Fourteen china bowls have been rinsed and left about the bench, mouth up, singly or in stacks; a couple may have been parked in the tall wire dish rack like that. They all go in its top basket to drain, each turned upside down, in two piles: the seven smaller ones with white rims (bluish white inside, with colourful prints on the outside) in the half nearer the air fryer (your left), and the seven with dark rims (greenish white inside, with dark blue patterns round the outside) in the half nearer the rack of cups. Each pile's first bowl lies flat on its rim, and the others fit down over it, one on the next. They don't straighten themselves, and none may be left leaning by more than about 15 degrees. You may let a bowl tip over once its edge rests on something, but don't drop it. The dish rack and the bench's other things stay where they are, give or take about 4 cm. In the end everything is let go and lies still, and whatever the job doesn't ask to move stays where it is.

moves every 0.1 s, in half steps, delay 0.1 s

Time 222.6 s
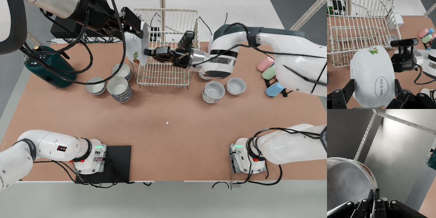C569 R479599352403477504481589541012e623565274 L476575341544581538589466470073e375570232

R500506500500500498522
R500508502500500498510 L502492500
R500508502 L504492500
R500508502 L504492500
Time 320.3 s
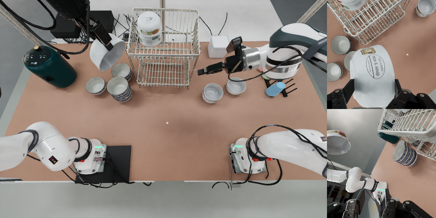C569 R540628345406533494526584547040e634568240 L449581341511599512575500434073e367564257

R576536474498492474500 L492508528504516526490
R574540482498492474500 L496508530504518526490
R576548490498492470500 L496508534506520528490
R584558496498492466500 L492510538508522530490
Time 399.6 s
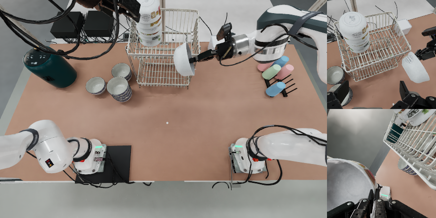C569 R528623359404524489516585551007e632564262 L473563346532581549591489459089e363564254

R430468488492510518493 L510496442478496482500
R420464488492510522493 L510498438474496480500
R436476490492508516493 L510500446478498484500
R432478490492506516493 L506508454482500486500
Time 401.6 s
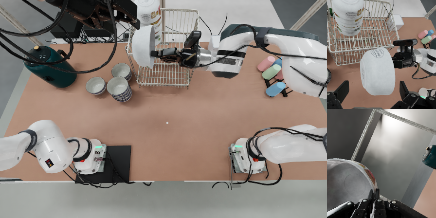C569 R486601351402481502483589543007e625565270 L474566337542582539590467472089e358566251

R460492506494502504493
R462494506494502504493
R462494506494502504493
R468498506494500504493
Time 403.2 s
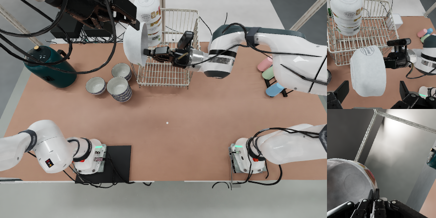C569 R478600352403477503480589541007e622566275 L474566337543582538590467470089e357566250

R504498498
R504498496
R504498496
R504498496 L502506502
R504498496 L502512504
R504498498 L502522508
R504498498 L502530510
R504498498 L502534512
R504498496 L502534510
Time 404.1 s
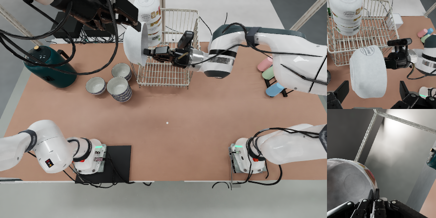C569 R479600352403477503480589541007e622566275 L475569338543582538590467470089e357566250

R504498496 L498524506
R504500496 L498520506
R504500496 L496518506
R502502498 L496516504
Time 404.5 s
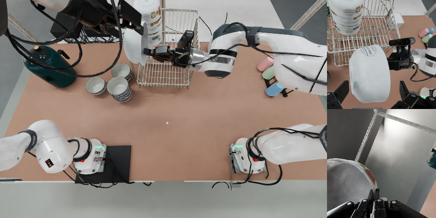C569 R479599352403477503480589540007e622566275 L476572339543582538590467471089e357566251

R502504498 L496518506
R502504498 L498518506
R502504498 L498518504
L496516504
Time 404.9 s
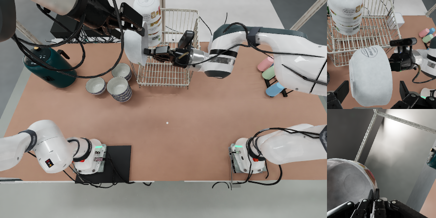C569 R479600352403477504480589540007e622566275 L476574341543582538590467471089e357566251

L496512502
L494506500
L494504498
L494502498
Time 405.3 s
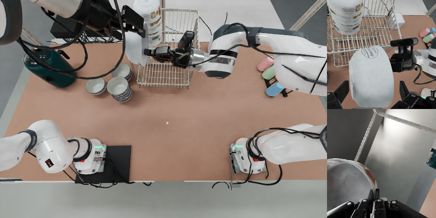C569 R479600352403477504481589540007e622565275 L476575341543582538590467471089e357566251

L494502498
L494502498
L494502498
L494500498
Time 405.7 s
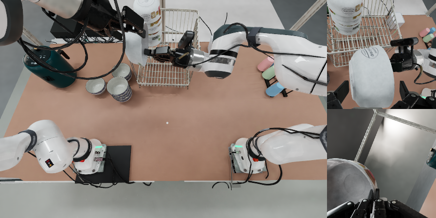C569 R479600352403477504481589540007e622565274 L476575341543582538590467470089e357566251

L496500498
hold
hold
hold
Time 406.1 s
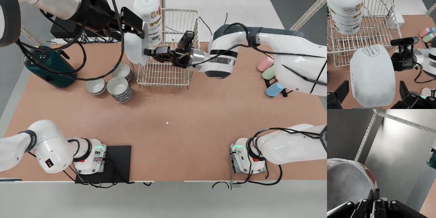C569 R479600352403477504481589540007e622565274 L476575340543582538589467470089e356566250

hold
hold
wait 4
L502500500500500500460
L502500502500500500460
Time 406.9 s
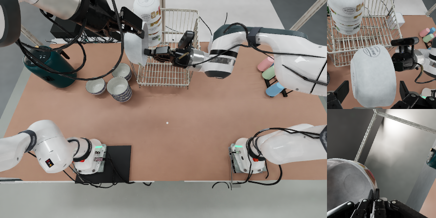C569 R479599352403477504480589540007e622565274 L476575341543582538590467470088e356566250

L500500502500500500460
L500500502500498502460
L500500502500500502460
L500500502500500500460
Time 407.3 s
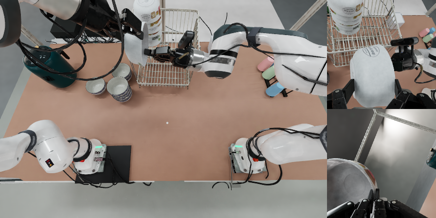C569 R479600352403477504481589540007e622565274 L476575341543582538589467470073e356566250

hold
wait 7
R500500500500500500533
R500500500500500500533
R500500500500500500533
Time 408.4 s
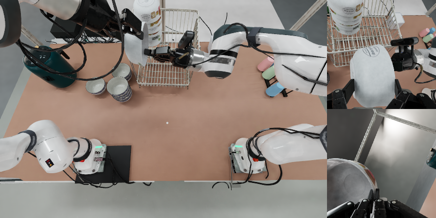C569 R479599351403476503479589540017e622565274 L476576341543582538590467470073e356566250

R500506504500502498522
R500508504500502496510 L502494498
R500508504 L504492498
R500508504 L504492498
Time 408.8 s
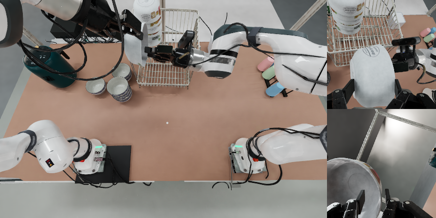C569 R479599351403476503479589540040e622565274 L475576341542582538590467470073e356566250

R498508504 L504492498
R498506502 L504492498
L504494498
L504494498
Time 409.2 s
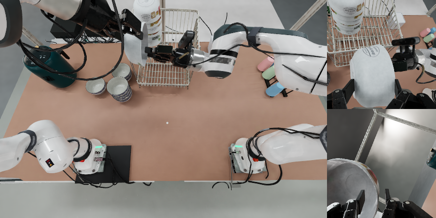C569 R479599352403477504480589540040e622565274 L475576341543582538590467470073e356566250

L504498498
R510502496 L498498498
R522506496 L492500498
R548510494 L476500498498502504490
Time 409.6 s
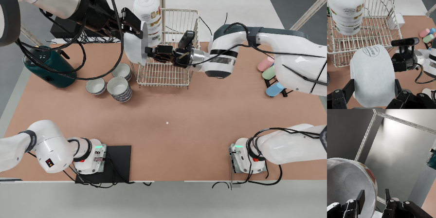C569 R479600352403477504481589541040e623565274 L475575341543582538590467470073e356566250

R574516492 L458498498496502506490
R598512486500500496500 L432496496492506510490
R612506480500500492500 L410494492490510514490
R606500476498502490500 L408494488490510514490
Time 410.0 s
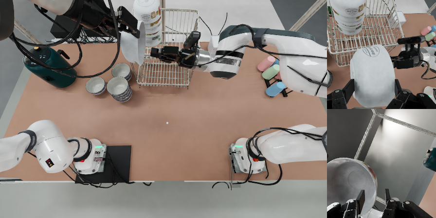C569 R487602353402479505483589542040e625565270 L471575342541583536590469469073e356566250

R606488470498502484500 L402492486490512518490
R604482464500504480500 L402494482490514520490
R606478466500506476500 L398494482488516524490
R584482470500506482500 L422496486490514518490
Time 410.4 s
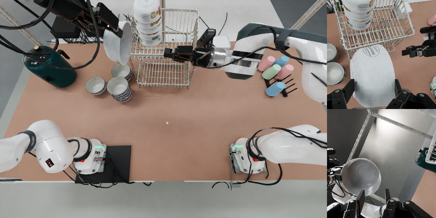C569 R501601351401488506492590543040e631564258 L458574342536588530590476464073e353567250

R584480470500506480500 L428496490490514518490
R586482470498506478500 L430498492490516520490
R594480472498506472500 L424498494490518526490
R580480476498506480500 L438498498492514522490
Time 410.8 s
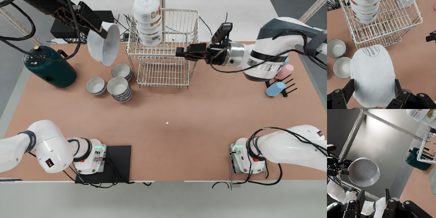C569 R512597348400500510504590544040e637567243 L447573341530592524589483457073e353567250

R582476474500506478500 L444496506494514524490
R586480470500508476500 L446498514494514526490
R594480472498508472500 L440498518494516532490
R578480474498506480500 L448498520496512528490
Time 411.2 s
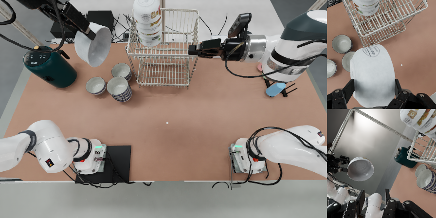C569 R524593346402514513518588545040e641571231 L439572340523596518585489449073e354566252

R580478472498506480500 L452496524498512528490
R582484470498506476500 L454496526500514530490
R590484470498506472500 L450498528500516534490
R574484472496504478500 L458498524500512528490
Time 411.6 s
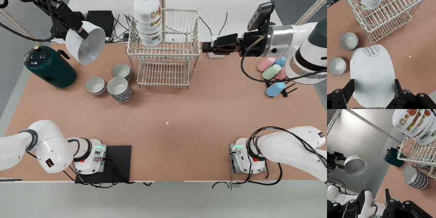C569 R536589344405526519532584545040e644577222 L433572342514598514581497441073e358565256

R574480470496504480500 L464496526502514528490
R576478470496504476500 L466496528502514530490
R584476470496504472500 L464496530504518532490
R570476476496502478500 L470496526504512528490
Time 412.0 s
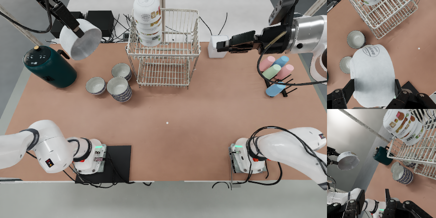C569 R549586341412540524547577543040e644583214 L429571345503599514574507433073e362564260

R572474476498504478500 L474496530504514528490
R576476474496504476500 L476496532506514528490
R584476472496504472500 L476496536508518530490
R568478476496504478500 L478496530508512526490
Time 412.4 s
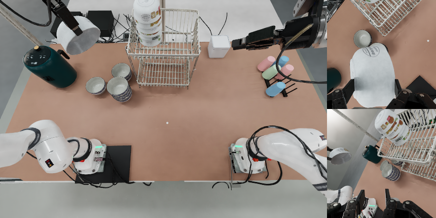C569 R559582339417549527556571543040e642586210 L427571349496599516567514427073e365563263

R572476476496504476500 L484496530510514524490
R576478476496504474500 L486494532512516524490
R586476474494506470500 L488494538516520524490
R570478478494504476500 L490494536514514520490
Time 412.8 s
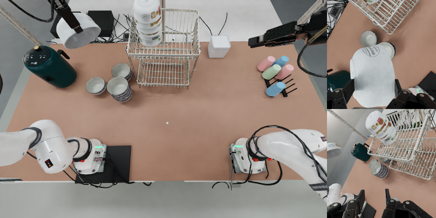C569 R570578336426559531567562541040e640587208 L427572353489597520557522421073e368563264

R572476476494504476500 L498496542518516518490
R578478476494504474500 L504498546520518518490
R588478474494506470500 L508500554524520518490
R572480480494504476500 L504502542520516516490
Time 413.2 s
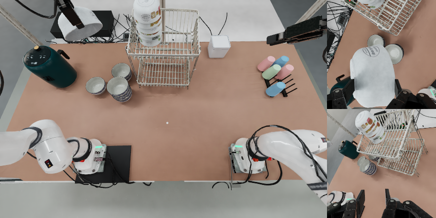C569 R581574334435568535576552539040e639587208 L428570359486595528547531418073e369563265

R572478480494504476500 L510506546522518516490
R576478482494506474500 L516506552524522516490
R582478484494506472500 L520506558526524516490
R576478486492506474500 L530508564528526516490
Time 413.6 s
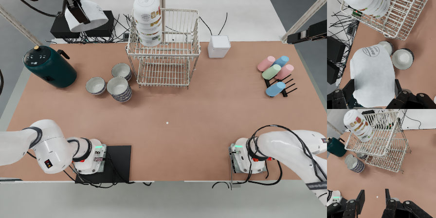C569 R593570330447575539584541536040e638587208 L433571366486592538537540416073e369563265

R570480490492504476500 L538508570530528516490
R556484496490502480500 L536506564528524514490
R536492502490500486500 L540508564528524514490
R520500508490496492500 L546506566528524512490
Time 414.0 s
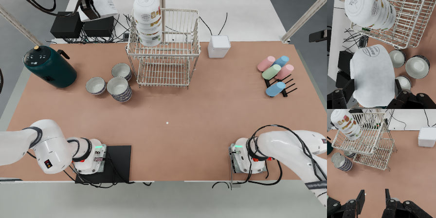C569 R602566327457580542589531532040e637587208 L440571375489586550523551417073e369563265

R510506510490496496500 L552506570530526512490
R508508508490496498500 L556506572528524510490
R506508506490496498500 L558508572528524510490
R506508506490496498500 L558508574528522508490
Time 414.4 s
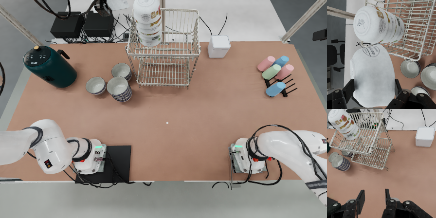C569 R604566327459581541590530532040e637586209 L450572385495579562510562422073e371563266

R506506508492496498500 L540506558522516508490
R504502508494496498500 L542506556520516508490
R502500506 L546502558522518506490
L556500566524520506490
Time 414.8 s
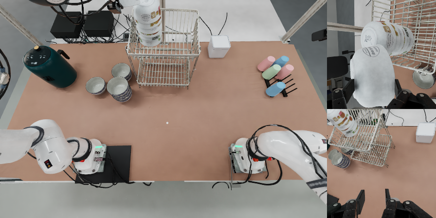C569 R604567328459583538590531531040e637584211 L459574394502573569502569427073e374563269

L544502556520514506490
R500500494 L546512558522514506490
R500502494 L548514560526514504490
R500502494 L548516560526514504490
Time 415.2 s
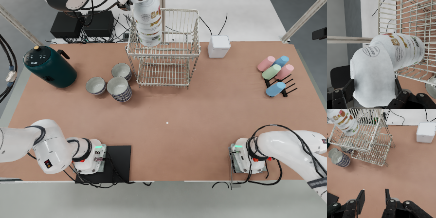C569 R604566329459583537590530532040e637583213 L468574401508566574496575434073e377564272

R500504494 L530514544520508504490
R500504494 L518520536520506502490
R500504494 L510520532522504502490
R500504496 L508522528522502498490
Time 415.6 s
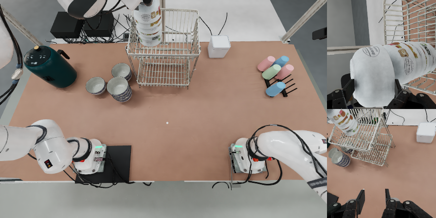C569 R604566329459583537590530532040e637583213 L475577409514558580490581442073e380564275

R500504496 L504526524518500498490
R500504498 L502520518514500498490
R500506498 L498518514514498498490
R500506500 L496516512514498498490
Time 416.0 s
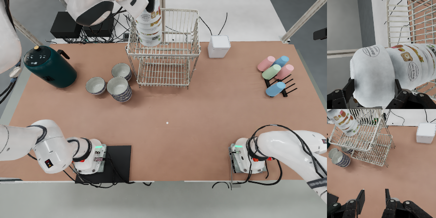C569 R604566328459583537590530532040e637583212 L477580411515554583489584447073e381564275

R500506500 L494516510514496496490
L494520510512496496490
L494520508512498496490
L494516506512498496490
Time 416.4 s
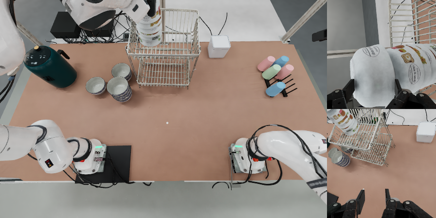C569 R604567328459583537590530532040e637584212 L477583413515549586490587451073e381564276

L494510504510498498490
R500498504 L492506502506498498490
R500498504 L492502500506498498490
R500498504 L494500500506498498490
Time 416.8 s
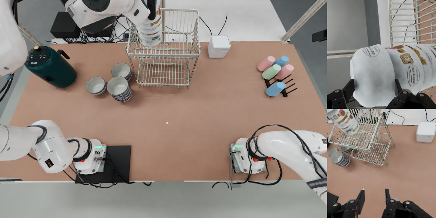C569 R604567328459583537590530532040e637584212 L477584413516548586490588453073e381564276

L492500500506498498490
L494502498
L494500496
L496498496
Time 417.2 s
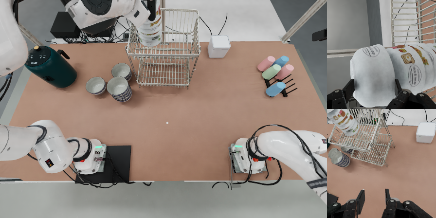C569 R604566328459583537590530532040e637584212 L477584414515546587491589455073e380564276

L496496494
L496496494
L496496496
L496498496
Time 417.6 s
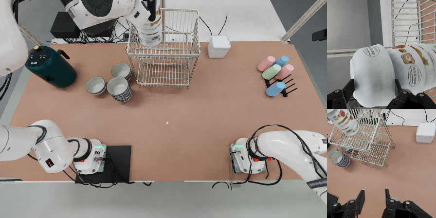C569 R604566328459583537590530532040e637584212 L477584414515546588491589455073e380564276

L496500498
hold
hold
hold
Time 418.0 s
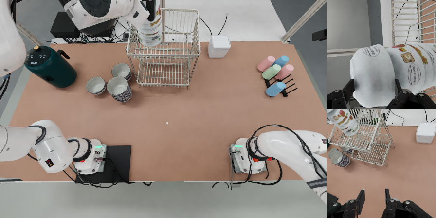C569 R604567328459583537590530532040e637584212 L476584413515546588492589455073e380564275

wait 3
L500502502502500500490
L500504500506500500490
L500508500508500498490
L502514498510500498490
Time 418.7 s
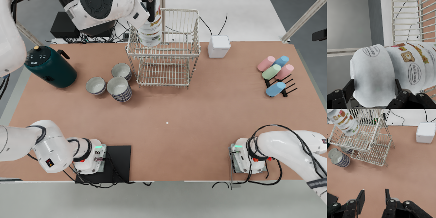C569 R604567328459583537590530532040e637584212 L476584414515544589491590457073e380564275

L500520496508500498490
L500522496506500498490
L498522494
L498520496
